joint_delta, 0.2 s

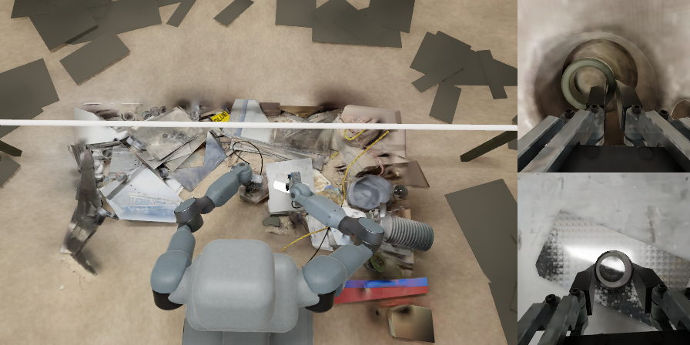R joints -25 46 -48 83 90 -25 38, 494 -222 85, 42 2 -91, 11 -99 3, 37. L joints 21 -84 38 -42 24 20 58, 475 3 21, -2 -14 -99, -98 17 0, 10. Camera 62 -46 1572, 32 1 -95, 1 -100 -1

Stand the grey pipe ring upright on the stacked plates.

R509505481488504512494463 L501497500503499498499490
